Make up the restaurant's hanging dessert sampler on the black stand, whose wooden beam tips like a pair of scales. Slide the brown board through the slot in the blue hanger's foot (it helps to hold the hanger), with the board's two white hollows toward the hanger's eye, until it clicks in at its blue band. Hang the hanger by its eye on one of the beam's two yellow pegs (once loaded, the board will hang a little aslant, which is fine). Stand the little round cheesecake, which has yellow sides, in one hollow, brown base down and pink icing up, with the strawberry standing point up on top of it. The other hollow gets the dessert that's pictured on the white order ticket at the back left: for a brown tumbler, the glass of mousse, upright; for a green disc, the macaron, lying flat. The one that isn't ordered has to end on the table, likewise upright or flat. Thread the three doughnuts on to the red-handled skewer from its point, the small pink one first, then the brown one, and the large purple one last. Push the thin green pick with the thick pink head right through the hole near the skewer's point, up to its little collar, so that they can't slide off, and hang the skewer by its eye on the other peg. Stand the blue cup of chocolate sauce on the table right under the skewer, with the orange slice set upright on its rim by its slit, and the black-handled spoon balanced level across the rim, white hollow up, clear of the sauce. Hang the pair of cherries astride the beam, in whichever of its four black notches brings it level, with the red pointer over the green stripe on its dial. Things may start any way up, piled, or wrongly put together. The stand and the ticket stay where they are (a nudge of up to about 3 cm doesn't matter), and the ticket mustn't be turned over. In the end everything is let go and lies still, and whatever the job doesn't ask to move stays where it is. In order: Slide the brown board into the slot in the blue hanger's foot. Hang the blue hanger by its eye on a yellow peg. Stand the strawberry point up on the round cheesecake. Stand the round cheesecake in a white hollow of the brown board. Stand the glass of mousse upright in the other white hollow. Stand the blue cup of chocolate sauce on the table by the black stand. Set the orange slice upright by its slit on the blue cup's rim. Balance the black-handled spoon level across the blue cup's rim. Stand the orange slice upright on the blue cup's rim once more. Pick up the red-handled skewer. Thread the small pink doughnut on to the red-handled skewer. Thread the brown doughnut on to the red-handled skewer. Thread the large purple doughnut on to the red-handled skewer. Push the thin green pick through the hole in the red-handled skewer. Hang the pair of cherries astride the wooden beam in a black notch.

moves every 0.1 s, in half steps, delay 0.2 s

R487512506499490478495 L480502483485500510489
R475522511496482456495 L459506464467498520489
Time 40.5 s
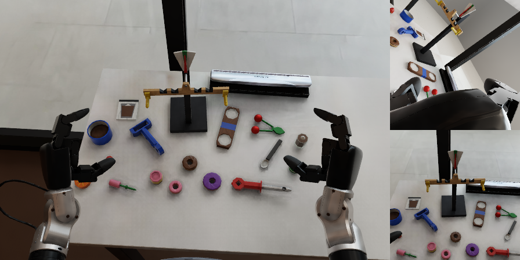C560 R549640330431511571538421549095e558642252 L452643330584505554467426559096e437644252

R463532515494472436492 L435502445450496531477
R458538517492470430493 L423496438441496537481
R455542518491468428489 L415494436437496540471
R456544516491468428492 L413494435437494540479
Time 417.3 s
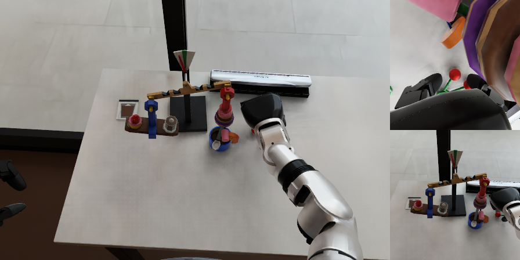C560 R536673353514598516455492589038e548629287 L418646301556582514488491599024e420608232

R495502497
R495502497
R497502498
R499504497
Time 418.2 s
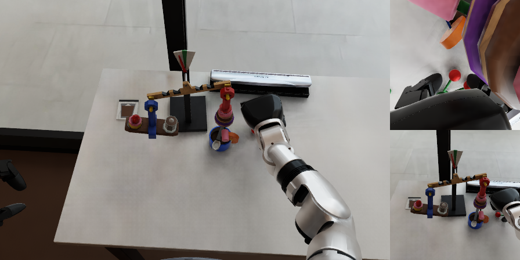C560 R536673353514598516455492589038e548629287 L418646301556582514488491599024e420608232

R497504498
R495504497
R495502497
R497502498
R497502498
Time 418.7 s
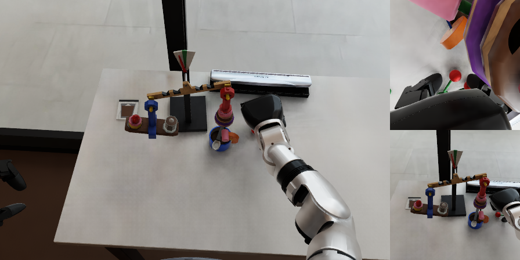C560 R536674353514598516455492589038e548629287 L418646301556582514488491599024e420608232

hold
R498502499498498499465
R498502499498498499465
R498502499498498499476
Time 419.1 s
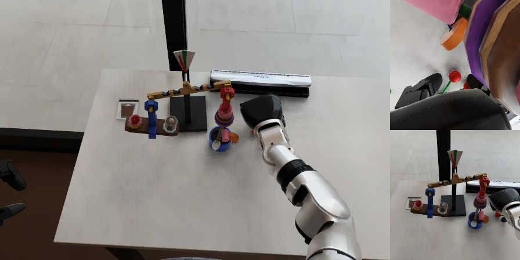C560 R536674353514598516455492589032e548629287 L418646301556582514488491599024e420608232

R498502499500500500488
R498502499500500500488
R498502499500500500488
hold
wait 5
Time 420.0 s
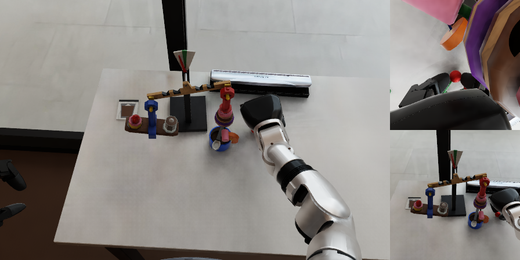C560 R536674353514598516455492589016e548629288 L418646301556582514488491599024e420608232

hold
R499478497 L525500501488502481500
R499454495 L552498503476504462500
R502438469 L577498503464504442500
R503436444 L587500502460504435500
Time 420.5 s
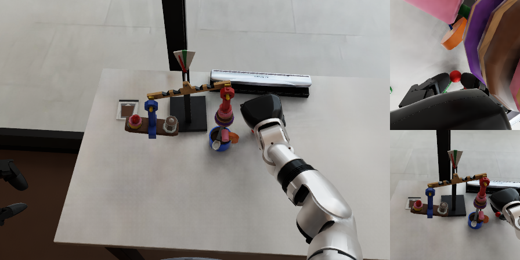C560 R536673353514598515455493589016e548628288 L419646302557581513488492599024e420608233

R500428426501498510490 L590502502455504430500
R486418422500494523490 L590502497454504429500
R470410436494490545490 L588504496452502428500
R457408451486488564490 L586506495449502428500
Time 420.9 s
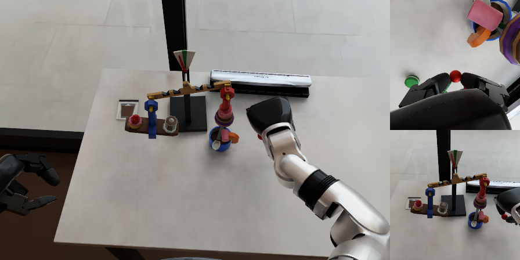C560 R537663342513598512454495589016e560626281 L435645304585552494496519598024e418607241

R449408465481484575490 L586508495449504428500
R451410469479484576490 L586510492448504430500
R452412472479484576490 L586510492448504430500
R454414471480484577490 L587508493450506431500
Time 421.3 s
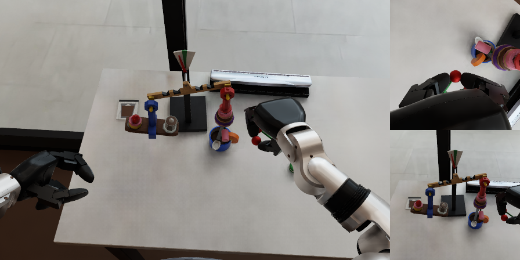C560 R530650333477597501452488587016e567624275 L451644305598510483511541591024e417612250

R457422470480484577490 L588504496450508431496
R457428470479484576490 L587502498452508432500
R459434471479486576490 L587500498453508430500
R459440471479486576490 L589500499454508431500
